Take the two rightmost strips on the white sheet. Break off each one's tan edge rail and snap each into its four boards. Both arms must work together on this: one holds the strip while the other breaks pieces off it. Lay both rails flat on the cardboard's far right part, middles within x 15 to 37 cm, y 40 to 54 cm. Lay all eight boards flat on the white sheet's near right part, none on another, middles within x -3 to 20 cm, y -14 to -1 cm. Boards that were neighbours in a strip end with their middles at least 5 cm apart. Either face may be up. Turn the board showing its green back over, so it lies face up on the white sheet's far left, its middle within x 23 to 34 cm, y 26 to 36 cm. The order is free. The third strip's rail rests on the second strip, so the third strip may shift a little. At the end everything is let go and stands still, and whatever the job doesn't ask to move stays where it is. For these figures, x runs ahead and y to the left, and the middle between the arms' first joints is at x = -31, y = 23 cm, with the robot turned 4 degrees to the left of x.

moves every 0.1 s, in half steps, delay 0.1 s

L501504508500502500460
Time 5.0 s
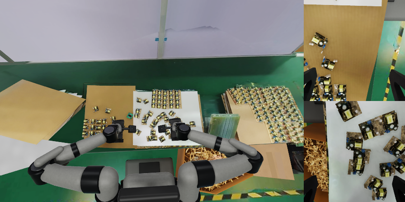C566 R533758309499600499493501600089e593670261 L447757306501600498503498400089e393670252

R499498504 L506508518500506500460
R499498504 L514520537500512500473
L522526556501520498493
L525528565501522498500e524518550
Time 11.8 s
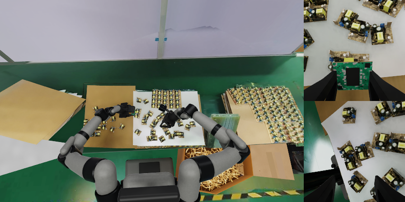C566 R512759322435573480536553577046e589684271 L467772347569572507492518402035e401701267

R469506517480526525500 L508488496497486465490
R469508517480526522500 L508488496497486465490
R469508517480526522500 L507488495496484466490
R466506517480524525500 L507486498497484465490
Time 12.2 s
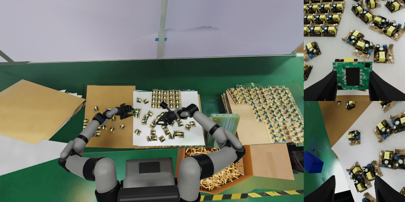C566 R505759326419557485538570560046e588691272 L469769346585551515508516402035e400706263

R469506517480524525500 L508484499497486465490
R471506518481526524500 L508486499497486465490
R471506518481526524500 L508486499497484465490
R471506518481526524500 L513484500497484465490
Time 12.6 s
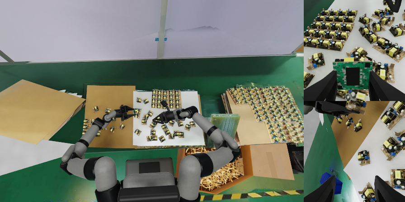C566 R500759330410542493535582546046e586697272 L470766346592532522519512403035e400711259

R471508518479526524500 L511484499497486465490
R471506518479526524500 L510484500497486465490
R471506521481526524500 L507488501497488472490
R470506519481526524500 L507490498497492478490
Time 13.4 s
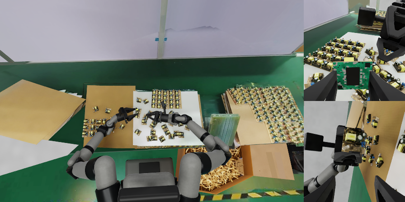C566 R488760337403512519515598515046e582712269 L474761346594501534534501406035e404720255

R485504513489516514500
R483506509487514513500 L500496500
R489508504491508508500 L500496500
R493506505492508507500
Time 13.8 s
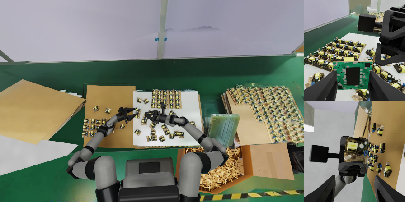C566 R485760340404505527507599507046e580716268 L473761346594500535535501406035e404721255

R492504507492510507500
R491504505492508507500
R489504504494506508500
R489502504494506508500
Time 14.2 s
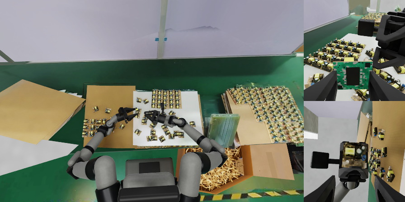C566 R484760341405502532504600504046e580717267 L473761346594500535535501406035e404721255

R493502505492508507500
R498504503495506503500
R497504500
R496502499
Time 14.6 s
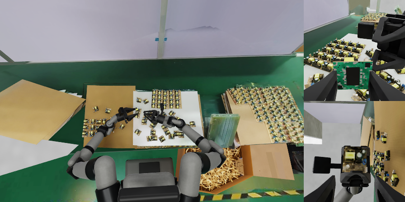C566 R484761342407500536501600501046e579719267 L473761346594500535535501406035e404721255

hold
hold
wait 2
R493500505
R489500511497500500500
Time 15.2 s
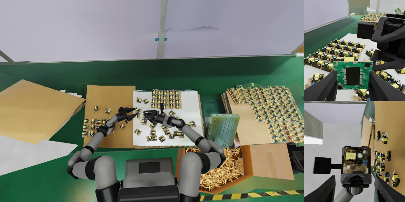C566 R483760342407500536500600501046e578720268 L473761346594500535535501406035e404721255

R474500523496500499500
R464502533493500499500
R457494525
R459492511
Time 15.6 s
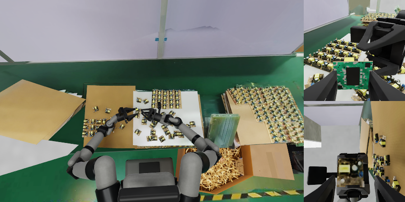C566 R476762347407502536500600496046e573722270 L473761346594500535535501406035e404721255

R473496502
R484500500
R491504498e494512495
R492502497e493514492
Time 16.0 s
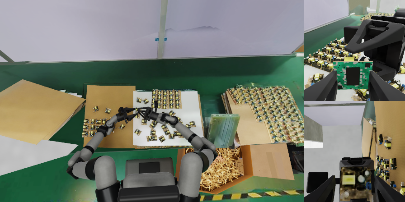C566 R473761348407501537500600497046e571723272 L473761346594500535535501406035e404721255

R495500496498500499460
R493500492498498499460
R497498495500498500467
R498498496500498500472
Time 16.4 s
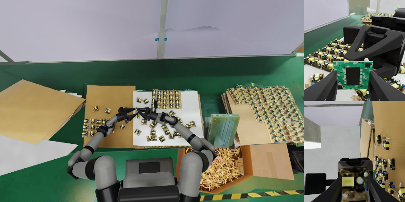C566 R472761348407502537501600496029e570725271 L473761346594500535535501406035e404721255

R498498496500498500472
R498500496500498500472
L500500500500500500517
L500500500500500500517
L500500500500500500516
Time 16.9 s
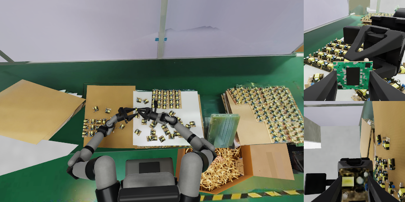C566 R472761347407502536501600496029e570725271 L473761346594500535535501406047e404721255

hold
hold
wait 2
R511498506 L490500497
R521498509 L481500492
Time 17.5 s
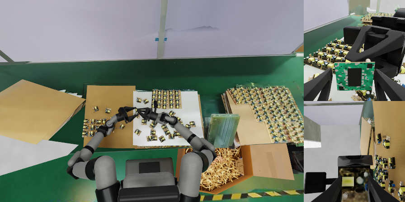C566 R472761347407502536501600496029e570724271 L473761346594500535535501406051e403720254

R531504519504500495490 L463500486
R542510531507500488490 L449502480
R534510537513498477490 L457504484
R522508537516498470490 L471504488
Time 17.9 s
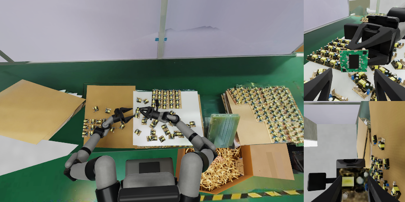C566 R476762350407507535507600499029e570723273 L466761344594500535535501406051e401719253

R514510537517498465490 L486502492
R512512537517498465490 L492500494
R509514537517496465490 L494500495
R507512536517496465490 L497500498
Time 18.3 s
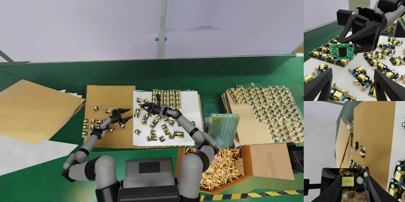C566 R479764357409524535529595511029e570718277 L463761343594500535535501406051e400718252

R509510537517496465490
R506510538519496466490
R509512537517498465490
R507512536517498465490
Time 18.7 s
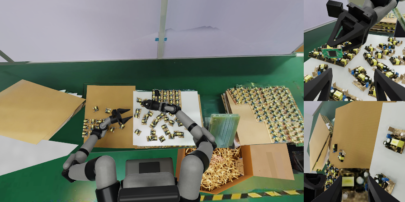C566 R481767364416541536551583524029e567713283 L463761343594500535535501406051e400718252

R508510539519496466490
R509508540519496466490
R509508537517498465490
R507508536516498467490
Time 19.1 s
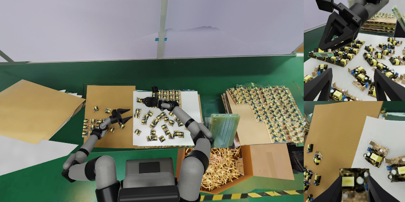C566 R482769371427556540568565535029e562709287 L463761343594500535535501406051e400718251

R507510536516496467490
R509510537517496465490
R507510536517496465490
R506508535517496465490
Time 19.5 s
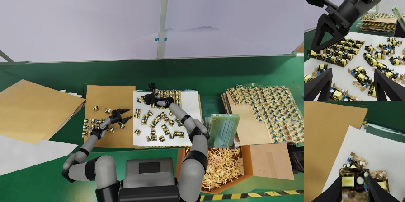C566 R484772379442567546581539544029e555705292 L463761343594500535535501406051e400718251

R507510533517496465490
R507510533516496467490
R505512529516496467490
R503512528516496470490
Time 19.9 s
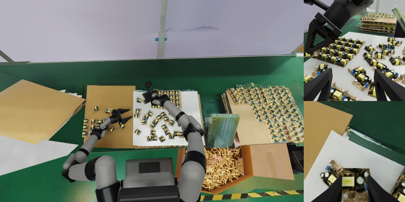C566 R486774385456573552586517549029e548703295 L463761343594500535535501406051e400718251

R500514523510498480490
R500514520506500489490
R500512516503500492490
R499508512
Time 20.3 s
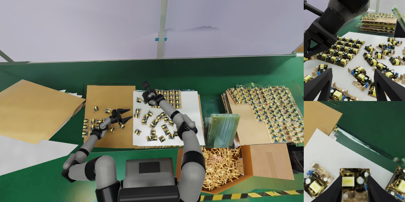C566 R486778388467575557586500551029e540702297 L463761343594500535535501406051e400718251

R495504509
R495506509
R498508509
R498508506
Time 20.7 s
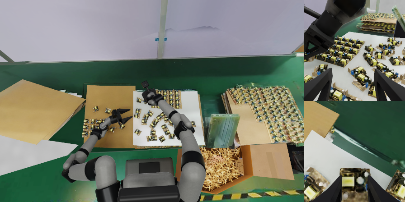C566 R486779390467575557586499551029e537702297 L463761343594500535535501406051e400718251

R498506503
R498506503
R499508502
R499506502
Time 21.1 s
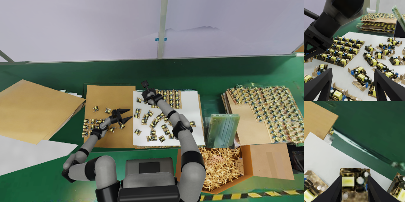C566 R486780391467575557586499551029e535701298 L463761343594500535535501406051e400718251

hold
hold
hold
hold
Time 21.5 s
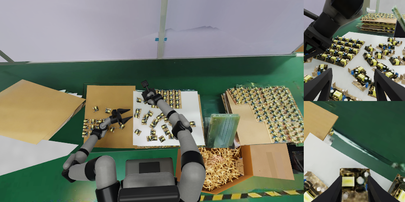C566 R485780391467575557586499551029e535701298 L463761343594500535535501406051e400718251

hold
hold
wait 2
R496508499
R492516497
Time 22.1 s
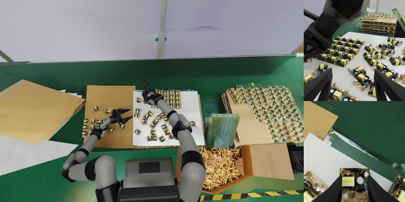C566 R486780392467575558586499551029e533702298 L463761343594500535535501406051e400718251

R489526494
R488534493500498500490
R491530495
R492524494
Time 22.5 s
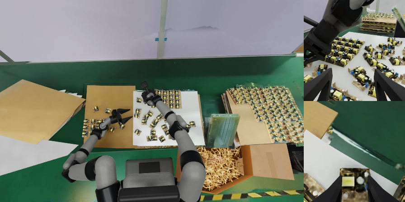C566 R485785392467574558586499551029e530702298 L463761343594500535535501406051e400718251

R494514495
R495508496
R498506499499500502514
R500504500500500500514
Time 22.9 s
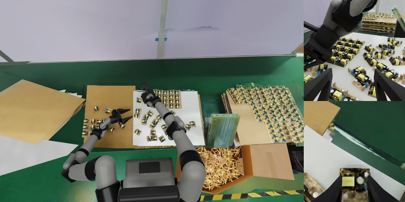C566 R484787391466574558586499552029e528703297 L463761343594500535535501406051e400718251

R500504497500500500513
R500504497
hold
hold
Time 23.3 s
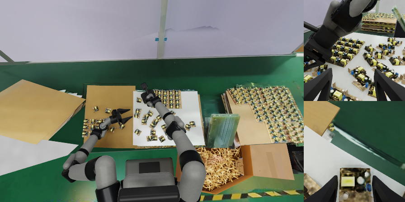C566 R484787391466574558586499552041e527703297 L463761343594500535535501406051e400718251

hold
R501488498
R502478497
R517452495
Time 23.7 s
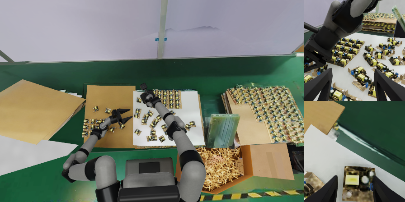C566 R482787389464574557585501553041e529703297 L463761343594500535535501406051e400718251

R534428496
R542442498504490488500
R545470497506478482500
R540486491506470479500
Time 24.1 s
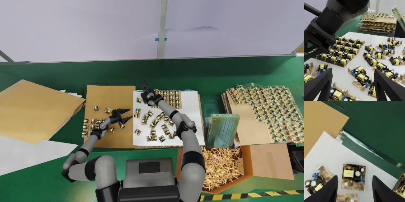C566 R485776388464574556582497557041e541700297 L463761343594500535535501406051e400718251

R534488486505466481500
R537490486503466480500
R540482491506468479500
R540480491508468481500
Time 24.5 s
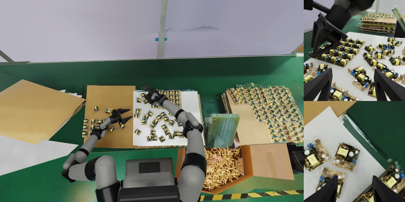C566 R492776383462579549563484576041e548694296 L463761343594500535535501406051e400718251

R534482489506466482500
R537484488506466482500
R539484490508468481500
R537484488506468479500
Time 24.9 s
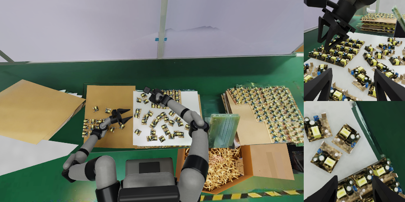C566 R497774381461581543544475586041e553688295 L463761343594500535535501406051e400718251

R535484487505466481500
R534484489506466482500
R539486490506468482500
R539490490505468481500
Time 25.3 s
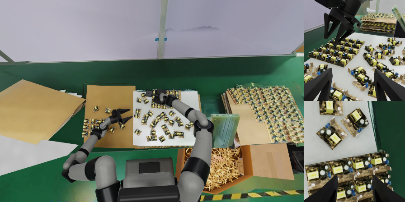C566 R504773377462585537518468593041e556683294 L463761343594500535535501406051e400718251

R537490488505468481500
R536490490506466479500e519484492
R543494491506468479500e520486490
R541496489505468481495
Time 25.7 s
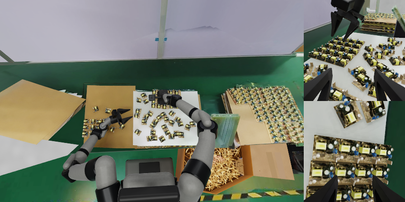C566 R511772374466589531487463592041e559679293 L463761343594500535535501406051e400718251

R539494490505468481495
R541494494505468481500
R547496496506470479500
R549498495506470479500
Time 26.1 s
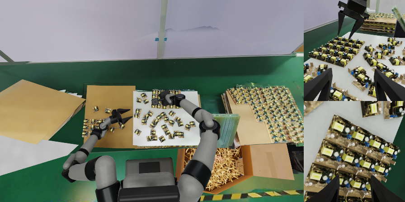C566 R516772371470592526461463584036e561676292 L463761343594500535535501406051e400718251

R546500493506468479500
R547500496506468479500
R547500496506470479500
R545502497506470479500
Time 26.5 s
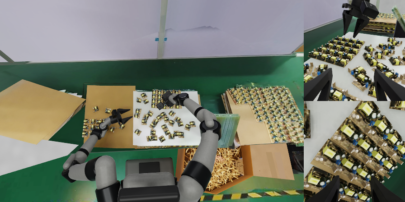C566 R524773369477595523437468571036e561675291 L463761343594500535535501406051e400718251

R540502498506468482500
R538502500508468483500
R531502499508466483500
R528502499506466482500
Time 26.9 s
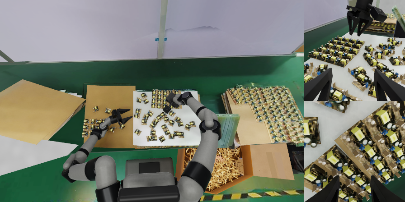C566 R533775367484597521419475553036e560674291 L463761343594500535535501406051e400718251

R530500501506468482500
R530500501508468483500
R531500499508466483500
R531502499506466482500
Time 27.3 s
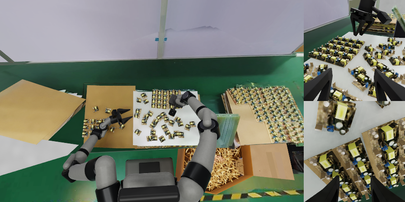C566 R540777365492597522406485531036e558674292 L463761343594500535535501406051e400718251

R530502501506466482500
R523502503508468483500e500500500
R520504503507468485500e500502500
R513510503505478491500
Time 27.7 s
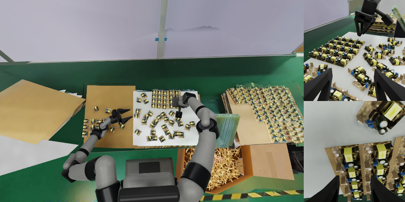C566 R546778366500597525400498507036e557674292 L463761343594500535535501406051e400718251

R512512504502488494500
R509516505502492497500
R500512503
R499508504
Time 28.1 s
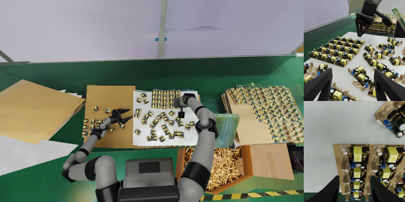C566 R548780366501597526400501501036e557675292 L463761343594500535535501406051e400718251

R499506507
R499508507
R499510507
R495506506
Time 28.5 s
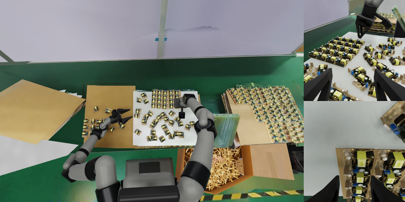C566 R549782366502597526400501501036e556676293 L463761343594500535535501406051e400718251

R493504505
R495504506
R495502506
R496500505
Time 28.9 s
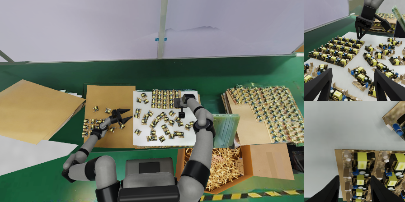C566 R549783367502597526400501501036e555678293 L463761343594500535535501406051e400718251

R495498503
R495498503
R496498502
R496498502
R496498502
R498498503
hold
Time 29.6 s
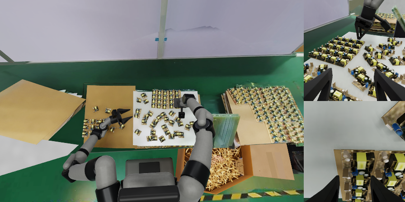C566 R549783367501596526400501501036e555678293 L463761343594500535535501406051e400718251

hold
hold
hold
R498506499 L503500500496500499485
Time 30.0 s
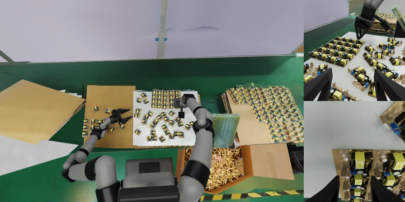C566 R549783367501596526400501500036e555678293 L463761343594500535535501406051e400718251

R496512499 L507502498493502499485
R494524495498502499500 L514504498486504499492
R494532495 L524508496477506497500
R495528496 L531504496470508497500
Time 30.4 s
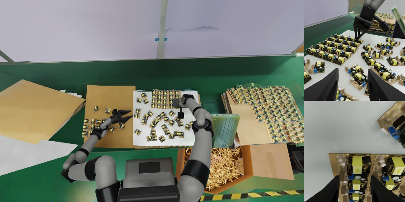C566 R548786367500597526400500501036e554680294 L465762342594501534534493406035e400717252

R500522497 L534502496467510497500
R503514500 L535504494467510497500
R502508501 L535504494467510497500
R500504500500500500464 L537504496465510496500
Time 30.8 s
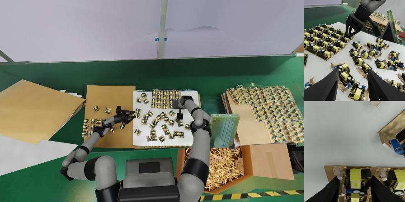C566 R548789366501597526400501501036e553683294 L471765341596507527528467410035e400714255

R500502500500500500464 L541500497467510494500
R501504498500500500477 L541498497467510494500
R501504498500502500478 L539502495465510496500
R501504498500502500478 L537504496465510496500
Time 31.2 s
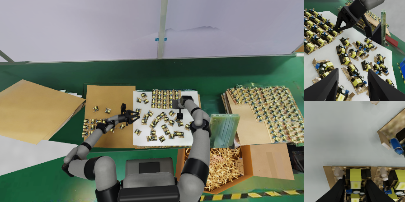C566 R547789367501597526400501501023e552683294 L478765340598509520521448417035e401714258

R501504498 L538502497465510496500
R507494498 L539502495465510496500
R510486497 L539500495467510494500
R509460492 L539500495465510493500
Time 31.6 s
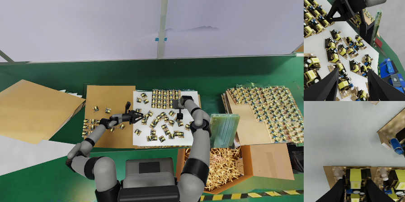C566 R547789366501597526400500501023e553682294 L484767339599510511515428432035e405714264

R510438487 L541500494464510494500
R511430476502492497490 L541498494465510496500
R511438460502486497490 L539498495468510495500
R509462466501490498490 L527498498480508497500
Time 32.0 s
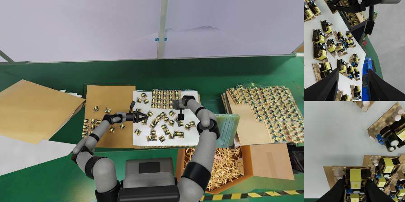C566 R546779360498597525400500494023e560672290 L492768338600508503508412454035e411715270

R505476461501488498490 L525496497482506496500
R496482443501482498490 L524498496478506498500
R492482430500478500490 L527500495477508497500
R494478437503478500490 L528496497477508497500
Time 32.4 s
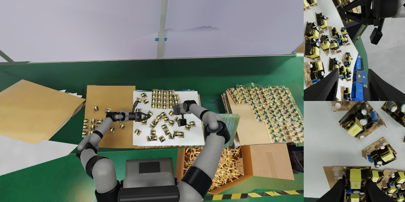C566 R545777350496597524401500485023e564665286 L496768338600507499506407465035e415715274

R495476438503476500490 L531494496475508496500
R492478435502476501490 L530496498477506494500
R492478435502478501490 L528494499478506496500
R491478434502478501490e534474460 L527494498480506497500
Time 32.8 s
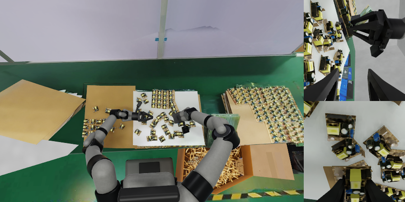C566 R542774334492597523406500466023e570657279 L501769336600503493502401483035e423715279

R491480434502478501490e536478457 L526494500480506497500
R495482435501480498490 L521496499482506496500
R497484442501482498490 L517498498487506500500
R496486453503484500490 L514496498490504500500
